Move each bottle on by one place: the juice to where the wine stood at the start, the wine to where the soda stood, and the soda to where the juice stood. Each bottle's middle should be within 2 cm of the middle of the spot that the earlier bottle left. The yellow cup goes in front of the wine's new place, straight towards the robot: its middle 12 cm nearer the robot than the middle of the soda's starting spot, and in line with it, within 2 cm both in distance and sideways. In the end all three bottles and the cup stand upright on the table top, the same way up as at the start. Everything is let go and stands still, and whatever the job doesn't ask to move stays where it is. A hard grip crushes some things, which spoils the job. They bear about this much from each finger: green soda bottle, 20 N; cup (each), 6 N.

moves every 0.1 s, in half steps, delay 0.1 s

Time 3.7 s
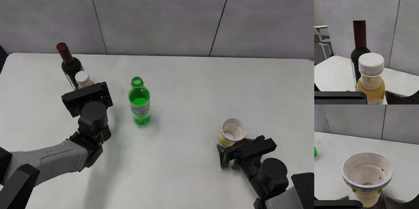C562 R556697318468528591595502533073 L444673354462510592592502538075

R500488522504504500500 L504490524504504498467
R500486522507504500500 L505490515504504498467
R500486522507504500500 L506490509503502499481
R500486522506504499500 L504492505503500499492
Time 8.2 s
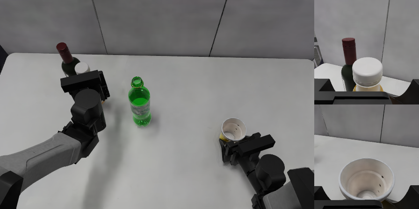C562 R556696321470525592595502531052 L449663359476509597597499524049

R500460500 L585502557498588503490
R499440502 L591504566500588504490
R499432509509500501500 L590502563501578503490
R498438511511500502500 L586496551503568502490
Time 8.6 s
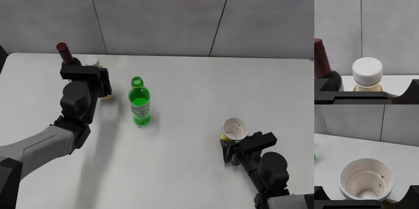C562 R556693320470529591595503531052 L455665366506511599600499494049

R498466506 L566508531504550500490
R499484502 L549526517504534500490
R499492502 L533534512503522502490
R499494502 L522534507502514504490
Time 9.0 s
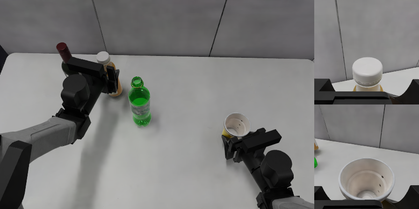C562 R556686321470526592595502531052 L464670372530511595595497470049

R499494502 L517518511502510504490
R501492503 L515506514502508504490
R499494502 L513502513501508503490
R499496502 L513502513502508501490
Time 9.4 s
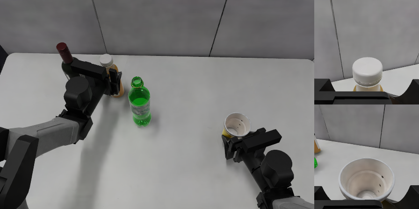C562 R556686321470525592595502531052 L465672372532510594595498468049

L514502511502508501490
L512502510501508503490
L512502510501508503490
L512502510501508503490
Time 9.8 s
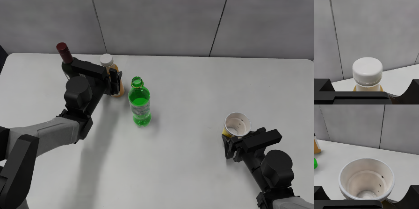C562 R556686321470525592595502531052 L466672373533510594594498467049

L509502508
L505502503
hold
hold
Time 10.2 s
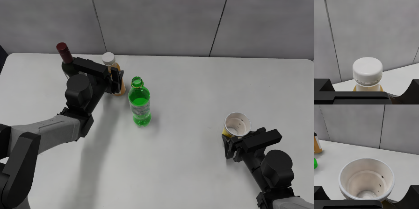C562 R556686321470525592595502531052 L467672374536510593593499464049

hold
hold
hold
R489500498500496500500 L500500500500498500526
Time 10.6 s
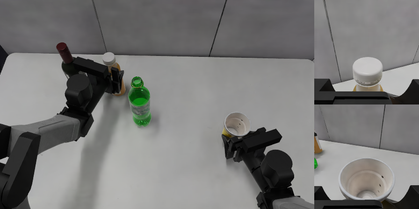C562 R556686321470525592595502531052 L467672374536510593593499464049

R476500496 L500500500500498500526
R450502492500488500500 L494502487500498500519
R432502487500484500500 L488510471
R407506483497480501500 L477514443
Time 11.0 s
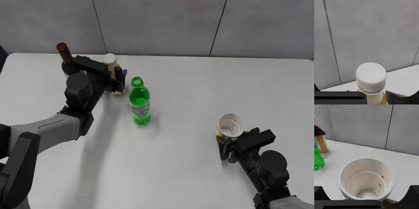C562 R550685320464524590593501537052 L467671375536508593593499464075

R389510481497478501500 L467516415
R378512479497476501500 L447504394497494501500
R378514479497478501500 L432492385498490499500
R377514480496478500500 L403486388498480499500
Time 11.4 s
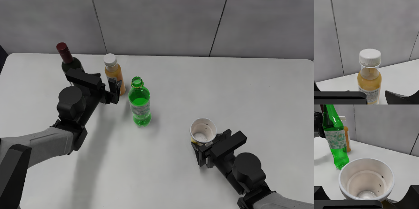C562 R528685316448524582584501554052 L462672363535509593594499465074

R375514479497478498500 L384482396498470499500
R375514479498478499500 L375482417498464499500
R378518479497476498500 L375488432496462500500
R393522481495480497500 L399502457493468500500
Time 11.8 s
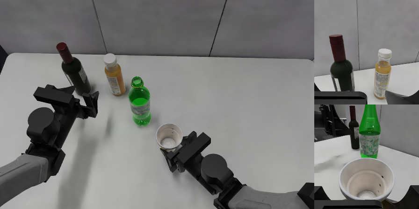C562 R504685312434523571573501568052 L445664349523506597597500477074

R405518484497482498500 L422514474493474500500
R434526488497486498500 L455524507491482499500
R456536491495490497500 L474530529491488499500
R480554494493496496500 L488526540491492499500
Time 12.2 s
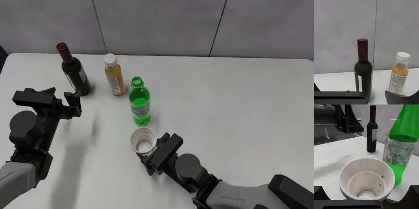C562 R488685309426523563565501576052 L434662349512506599599500488074

R489560495 L493520541494494498500
R498560496 L492512523496494500500
R502556497495500497500 L490514508496494500500
R499540502 L489516498496494500500
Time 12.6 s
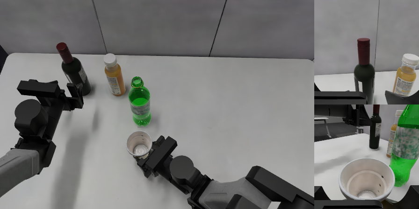C562 R486692309425523562564501577052 L434663355511507599599500489074

R495530504 L491518496494494498500
R495520504 L491518496494494498500
R499516502 L491518496494494498500
R504520498 L492516495496494500500
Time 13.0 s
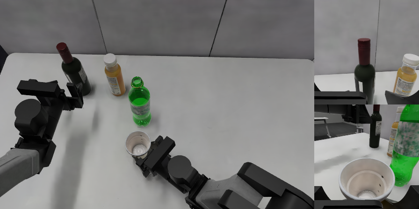C562 R485693310425523562564501577052 L434663355511507599599500489074

R505522496 L493512496
R505522496 L496510495
R504518498 L499510494
R504512498 L500510496
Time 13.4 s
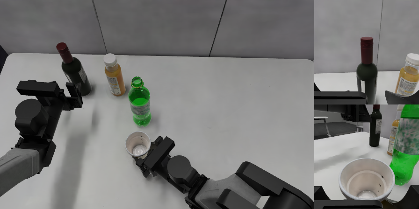C562 R485695310425524562564501577052 L433664355508508599600500492074

R503506499 L500510496
R503504499 L500510496
R503504499 L500510496
R503504499 L500508496
R503504499 L500508496
R503504499 L502506497
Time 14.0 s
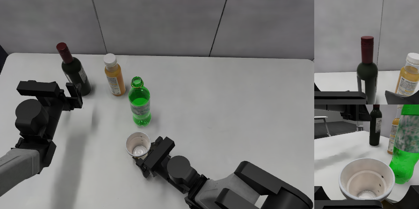C562 R485695310426525562564502577052 L433664355508508599600500492074

R503504499 L502504497
R503504499
R503504499
R503504499
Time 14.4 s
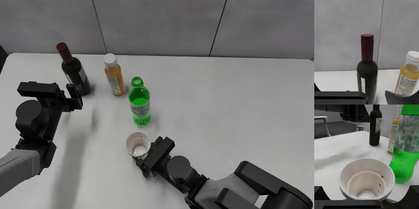C562 R485695310426525562564502577052 L432665355508509599600500492074

hold
R503504499
hold
hold
R503504499
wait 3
R501502498499500497522 L503498518
R501502498501500498522 L502498537
R511496490499500497510 L505494570
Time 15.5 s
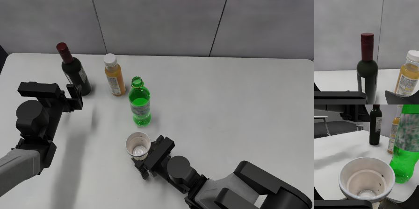C562 R485696310426526562564502577069 L433667355508511599600500492074

R521490482499500497500 L508474598506500499500
R539476468498498496500 L509466601508502498500
R554464456498498496500 L508468591508502498500
R568442465502494501500 L507474571506502499500
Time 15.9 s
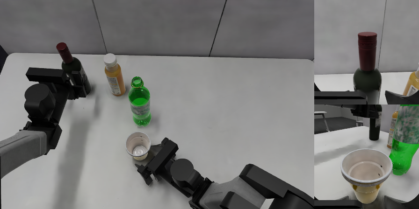C562 R488698307427530561564502576073 L434668366508512599600500492074

R572418480509492508500 L504476557
R571390515517488518500 L502476537507500500473
R568378534520482520500 L502474527507500500473
R546380558520482520500 L501476520506500499488
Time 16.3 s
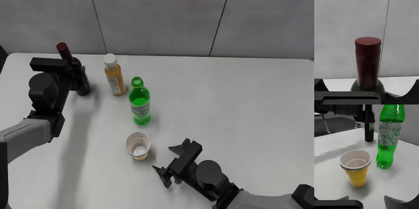C562 R504688305427528562565504576073 L434668374508512599600500492059

R525384568521480519500 L503476518506502499490
R489392576520484517500 L504466519506502499490
R469390585522490517500 L504458519506502499490
R447420575517494511500 L502438516508502498490
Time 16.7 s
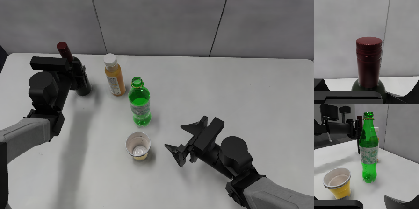C562 R510674317423518562563504578073 L434668374507513599600500492058

R442454565508496505500 L502418516510500499490
R447470549505498503500 L501408513513500499490
R451470540507498504500 L501400510516502498490
R465466525508500505500 L502402508518502497490
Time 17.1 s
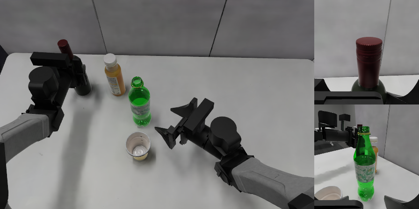C562 R503670327422515560561503579073 L434668375507518598600500493058

R479468518507500504500 L502402511521502497490
R488468511507502504500 L501402513523500498490
R486466510507500504500 L502402511523500498490
R486466510507500504500 L502402511523502498490
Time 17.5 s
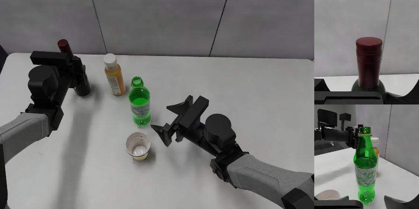C562 R501670328421515560561503579073 L434668375507520598600500493058

R486466510507500504500 L502402511523502498490
R490472508507500504500 L501404513523502498490
R495482504 L501408513524500496490
R499490502 L501418513521500497490
